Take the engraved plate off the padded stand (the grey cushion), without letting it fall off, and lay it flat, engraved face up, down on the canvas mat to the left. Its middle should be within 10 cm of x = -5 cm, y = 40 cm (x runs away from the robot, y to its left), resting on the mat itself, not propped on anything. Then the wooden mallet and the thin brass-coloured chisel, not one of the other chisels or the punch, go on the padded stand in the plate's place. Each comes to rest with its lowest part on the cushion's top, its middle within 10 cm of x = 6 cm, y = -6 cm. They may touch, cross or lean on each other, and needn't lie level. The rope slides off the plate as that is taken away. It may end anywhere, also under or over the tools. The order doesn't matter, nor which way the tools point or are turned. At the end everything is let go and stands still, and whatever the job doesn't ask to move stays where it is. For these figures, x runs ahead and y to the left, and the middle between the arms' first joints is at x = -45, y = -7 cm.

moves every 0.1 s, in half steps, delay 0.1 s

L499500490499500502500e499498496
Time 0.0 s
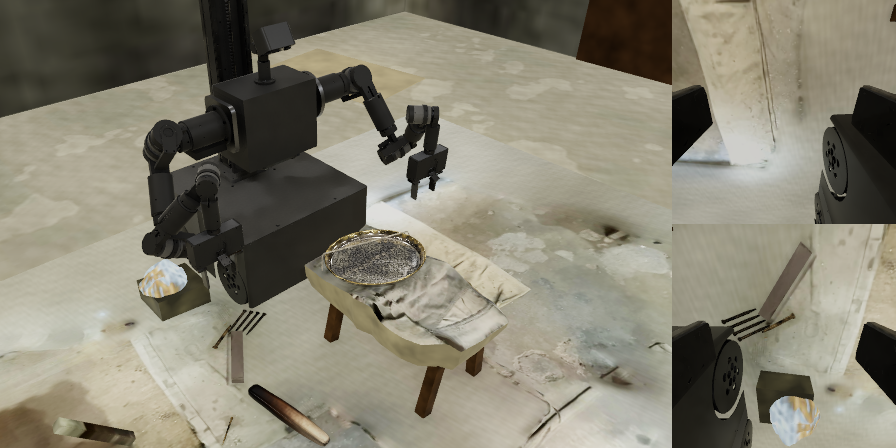C534 R418775582501600501425501434086e374748588 L579778705495600503424499435086e567747747

R497502503 L500502471495500506500e501494489
R496502501 L495502435486502510500e500490477
L491502405480504516500e497486463
L484498382475506520500e495480454
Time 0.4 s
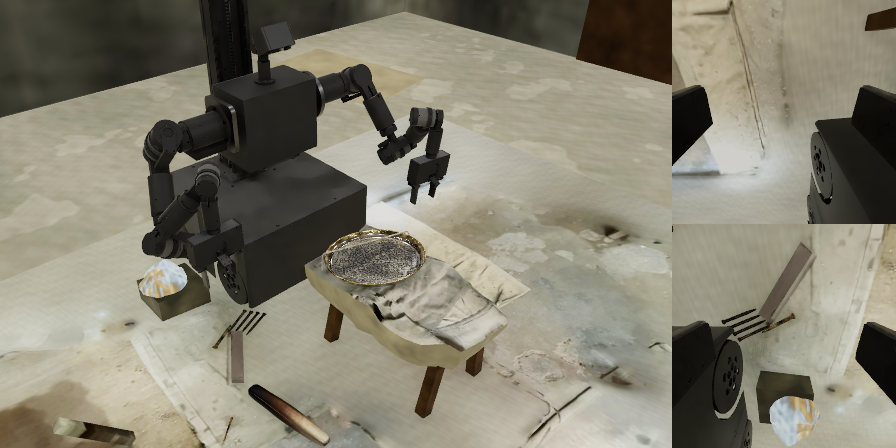C534 R418775582501600501425501434086e374748588 L578779694488599496423489438086e566746743

L477492365471506523500e493474448
L473484358469504524500e492468446
L471478360469504522500e492466446
L471476367471502521500e491466448
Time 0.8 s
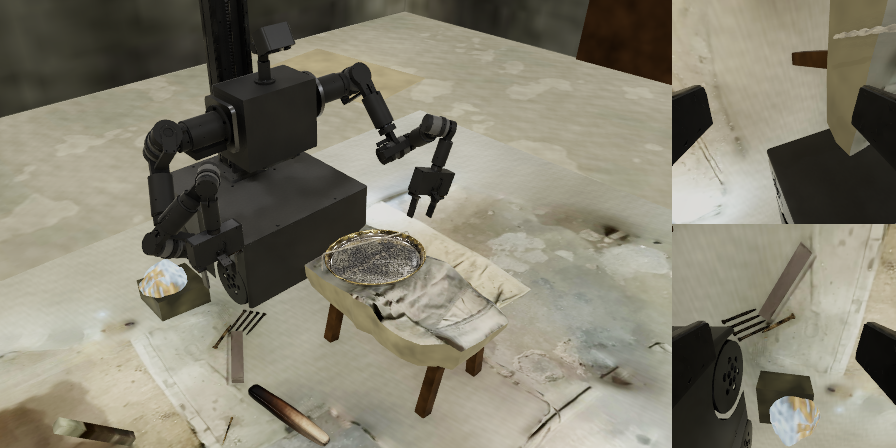C534 R418775582501600501425501434086e374748588 L571777664470592476424462447086e564741732

L471474381474500518500e491466455
L475474403479500514500e491470463
L485482434486500510500e494476473
L493488462492498507500e497486484
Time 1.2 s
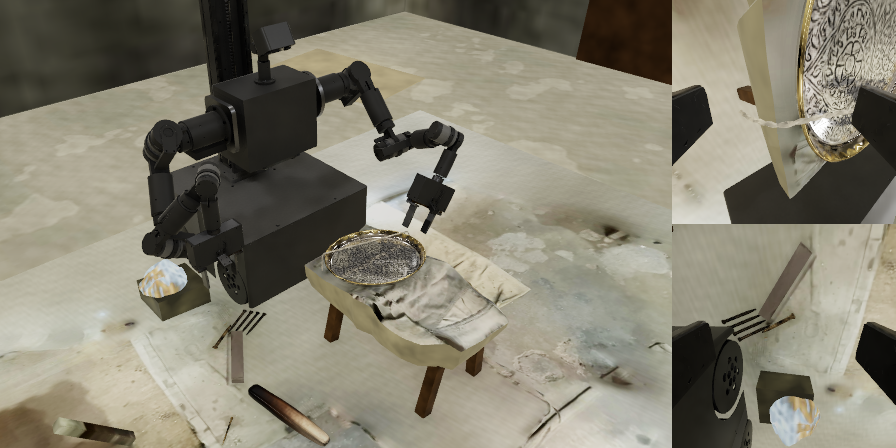C534 R418775582501600501425501434086e374748588 L563772638458581459430442458086e562735723

L501496489e501494498
L507500504
L510500505
L508502506
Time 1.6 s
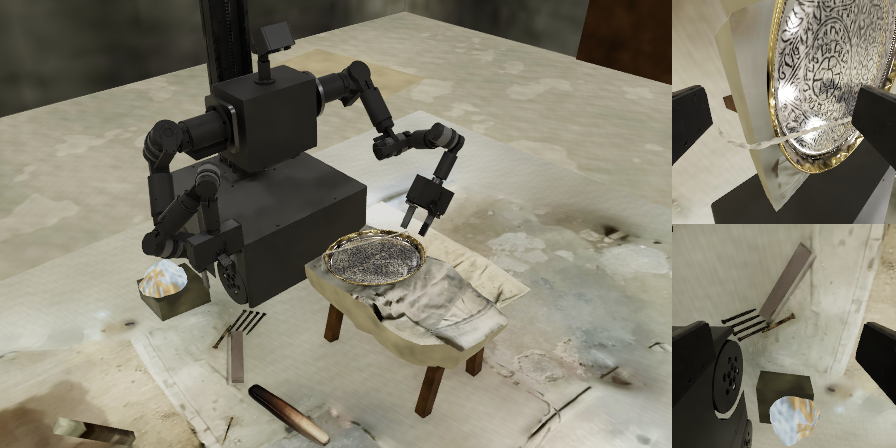C534 R418775582500600501425501434086e374748588 L562771636456579457431440459086e561734721

L508502506
L508502506
L506500505
L503500503
hold
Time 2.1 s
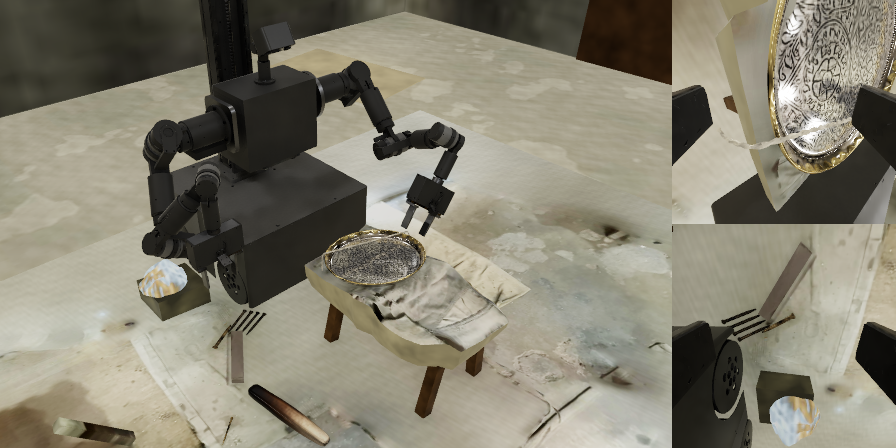C534 R418775582500600501425501434086e374748588 L563771636457579457431440459086e561733721

hold
hold
L499506496500500500460
L498512492500500500460
L498514492500502500460
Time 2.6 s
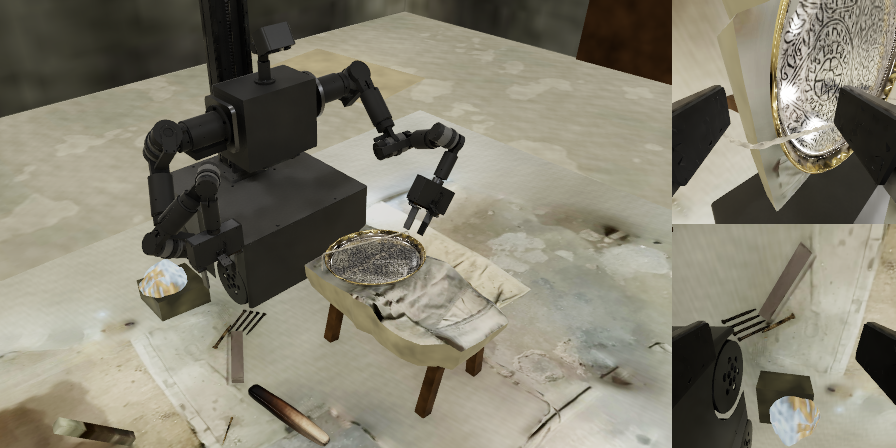C534 R418775582500600501425501434086e374748588 L563771636457579457431440459057e561733721

L496512495500502500467
L496510495500500500484
L498510494499500498495
L499508496
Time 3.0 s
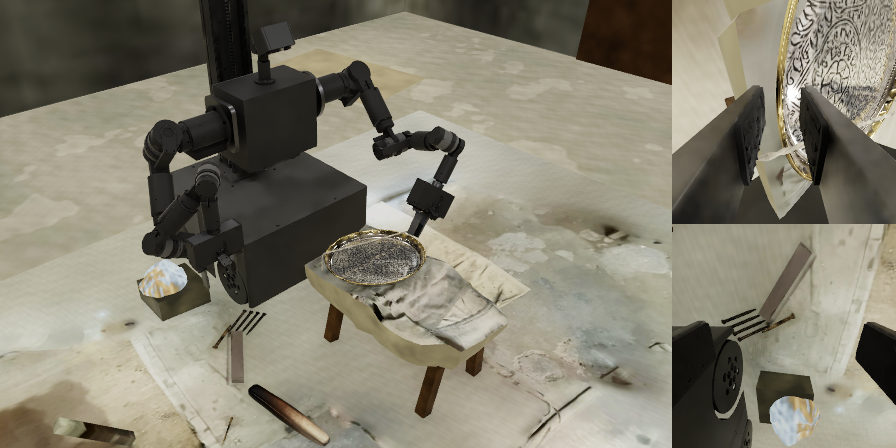C534 R418775582500600501425501434086e374748588 L563774635457580458431441459019e561733721

L497508497e508498506
L497508497e511498507
L499506496
L501506498
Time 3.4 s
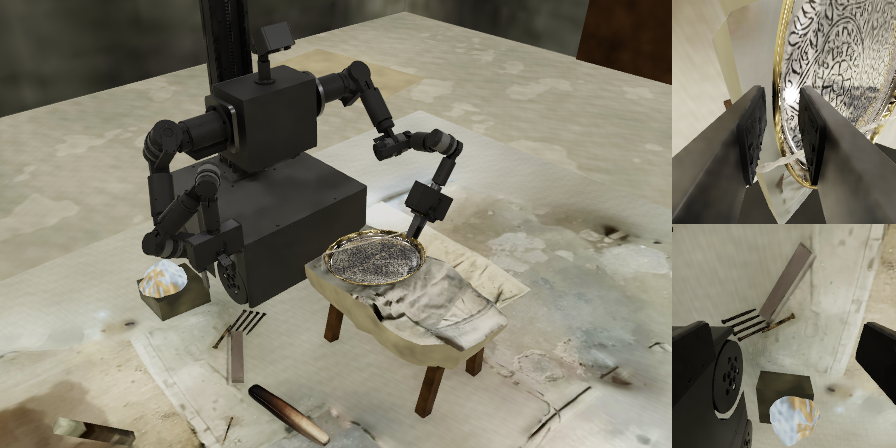C534 R418775582500600501425501434086e374748588 L562776634457580458430441459018e562734722

L499506498
L497504497
L497504497
L499504498
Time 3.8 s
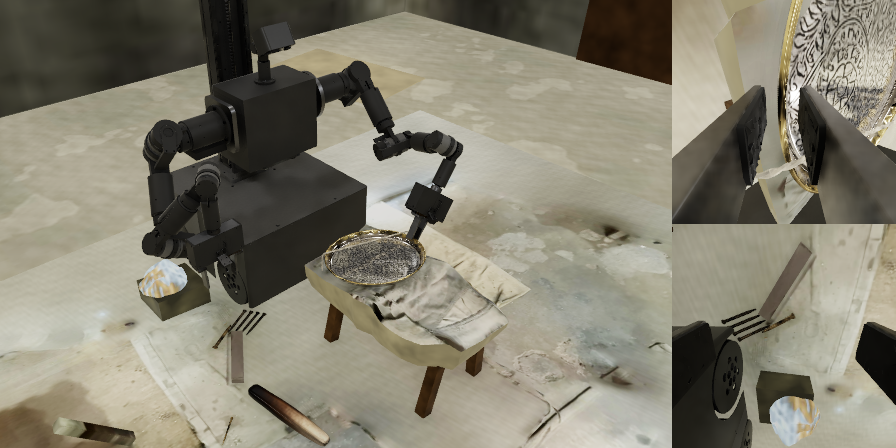C534 R418775582500600501425501434086e374748588 L562777634457580458431441459018e562734722

L499504498
L499504498
L499504498
L499504498
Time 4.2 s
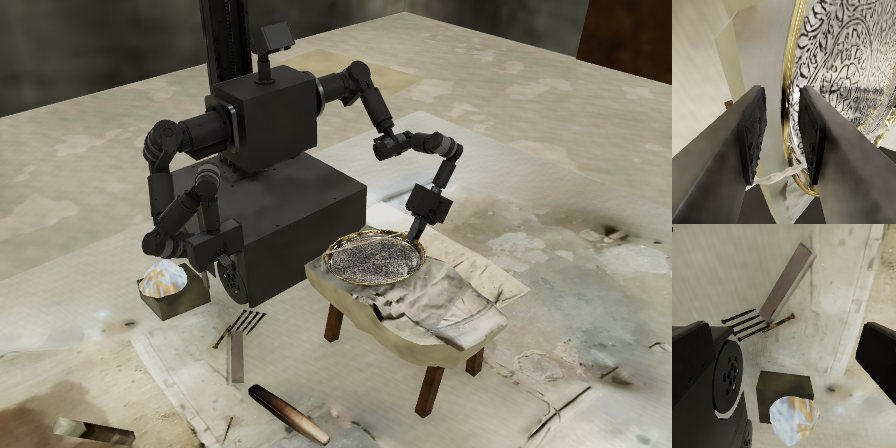C534 R418775582500600501425501434086e374748588 L562778633457580458431441459018e562734722

L499504498e510496505
L498504499e510496505
L499504498
L499504498
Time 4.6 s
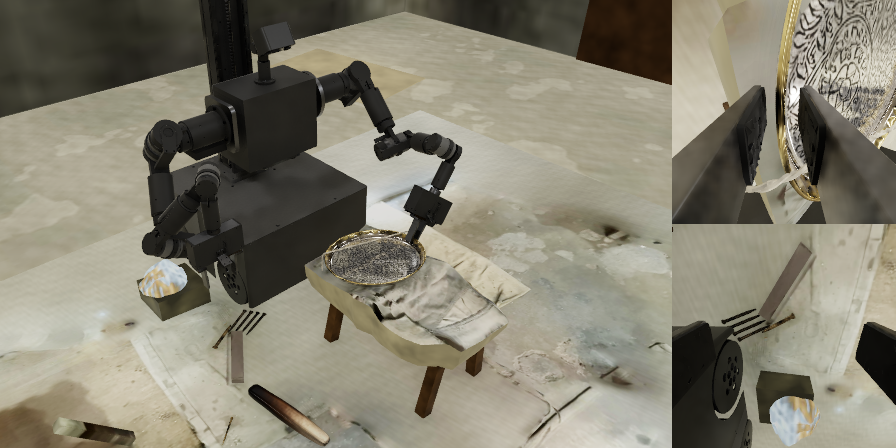C534 R418775582500600501425501434086e374748588 L561778632457580458430441459018e562733722

hold
hold
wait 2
L500500500500500500482
L500500500500500500482
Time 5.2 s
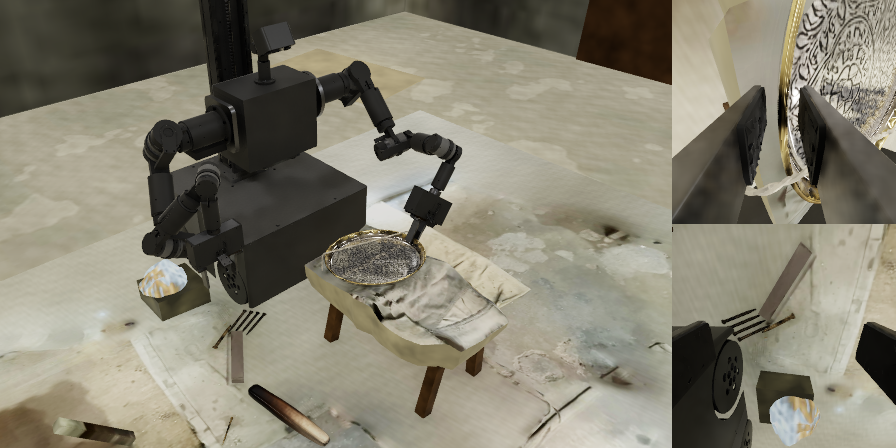C534 R418775582500600501425501434086e374748588 L561779632457580458430441459011e562733722

hold
hold
hold
L501488502
L502476501
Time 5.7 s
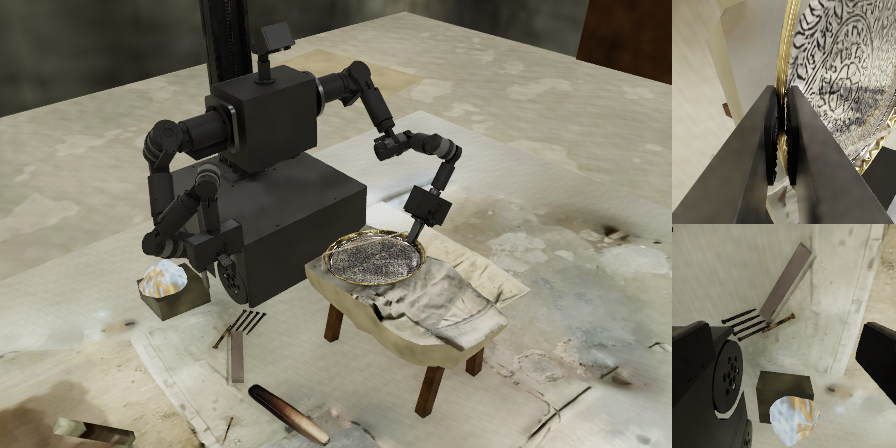C534 R418775582500600501425501434086e374748588 L561778632457580458430441460003e563733722

L502472501
L502470501
L502470499
L502470499
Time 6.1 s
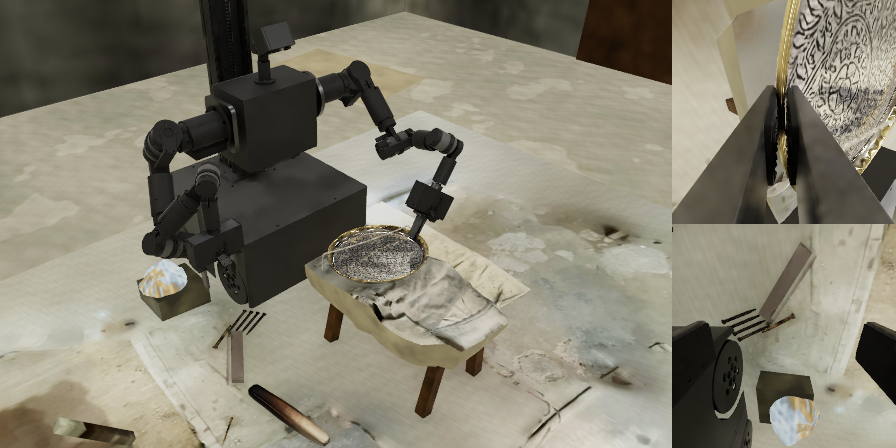C534 R418775582500600501425501434086e374748588 L562773634458581459430442458003e564731722

L500482500
L499494498
hold
hold
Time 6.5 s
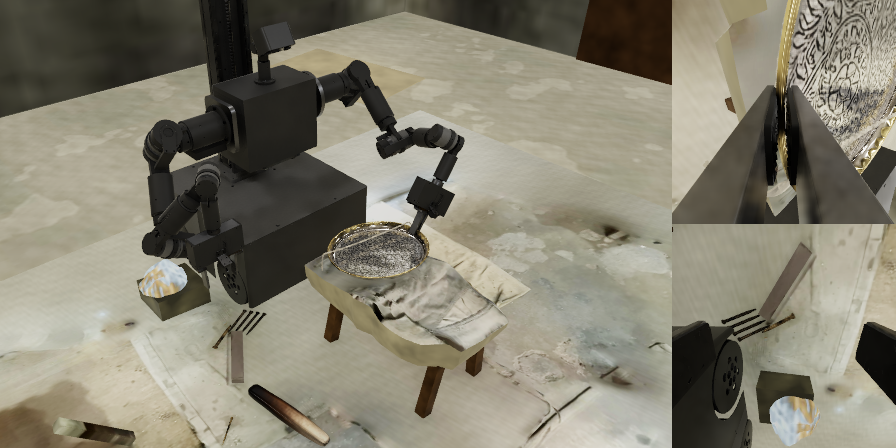C534 R418775582500600501425501434086e374748588 L563771634458581459431442458003e564730722

hold
hold
hold
hold
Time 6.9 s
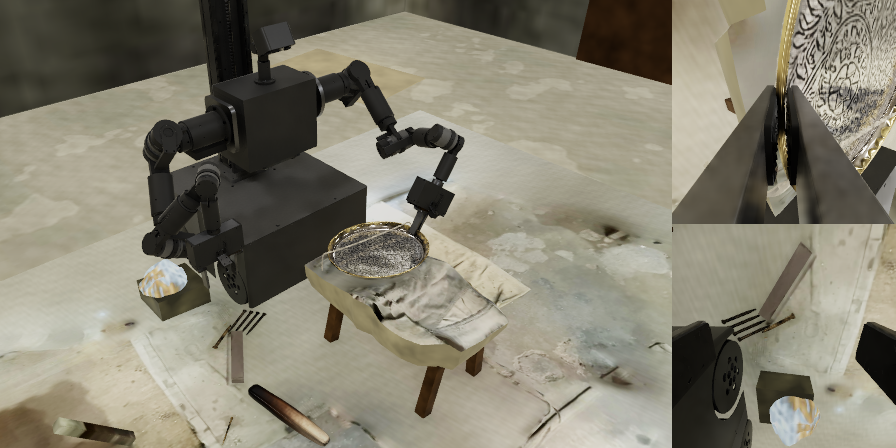C534 R418775582500600501425501434086e374748588 L563771634458581459430442458003e564731722

hold
L507498508501498502497e502504506
L527494534500492508497e509514522
L551492566500486513497e517528545
L576490601500478515497e521536565
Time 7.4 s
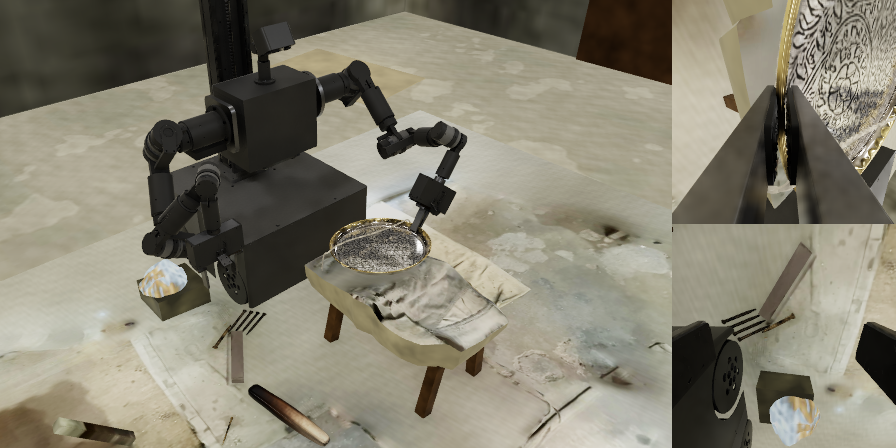C534 R418775582500600501425501434086e374748588 L568769641455578456436438455003e566734727

L588486628500474515497e521540579
L595482651501472510497e522538587
L594480668503472503497e517532593
L583482676504472499497e513526592
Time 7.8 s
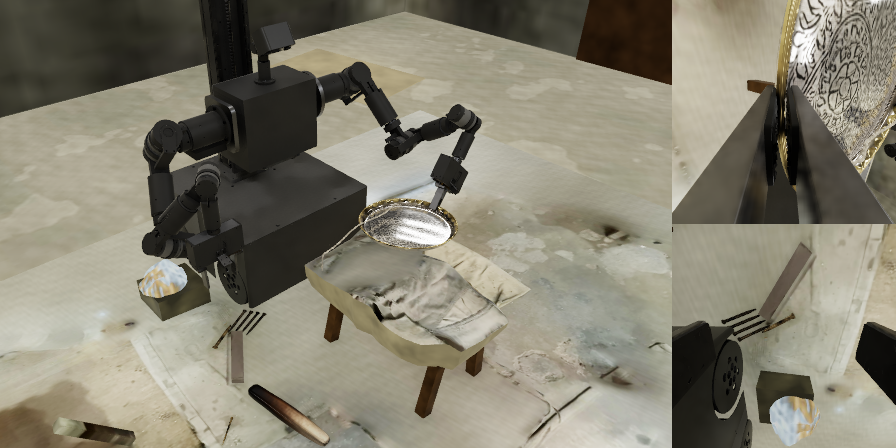C534 R418775582500600501425501434086e374748588 L585766667458575448449434445003e569740741

L566482668505474494497e507522588
L550482648506478492497e505514574
L534486615508484491497e504506557
L517492570505490494497e501504533
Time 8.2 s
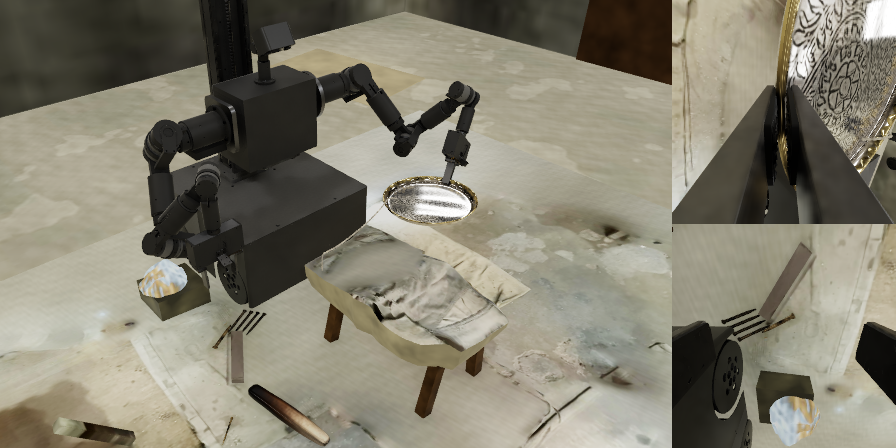C534 R418775582500600501425501434086e374748588 L599761703473579445458439433004e572744758

L505498525e500502513
L501500504
hold
hold
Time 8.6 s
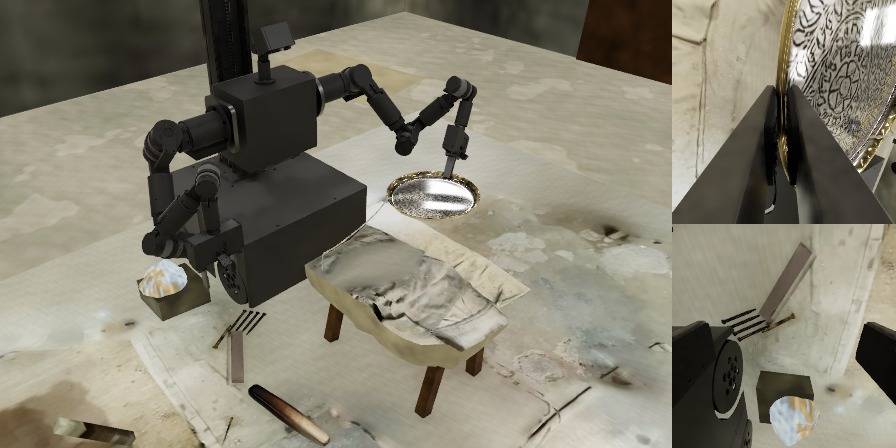C534 R418775582500600501425501434086e374748588 L600761706474579445458440432004e572745762

hold
L500510500e497504503
L505534494495498506497e486516510
L510568491490494509497e473530521
L515602494487488512497e459542531
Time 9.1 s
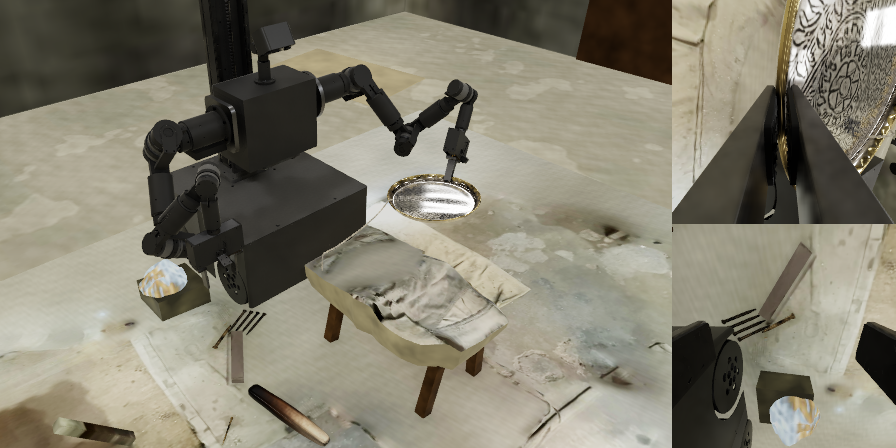C534 R418775582500600501425501434086e374748588 L601766705473577442461437433004e569747763

L517636508489484514497e447548541
L517664528493476512497e439548549
L512684555498472507497e430548554
L504694584503470503497e427540557
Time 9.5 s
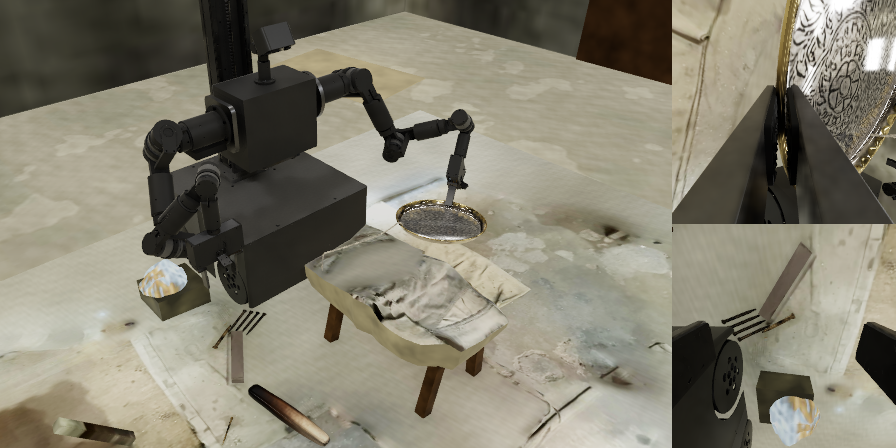C534 R418775582500600501425501434086e374748588 L604796708477571433475429434003e558756772

L491696611509472502497e430532558
L479680627515474500497e434522553
L470650626518480497497e443516546
L470612605516484497497e454510536
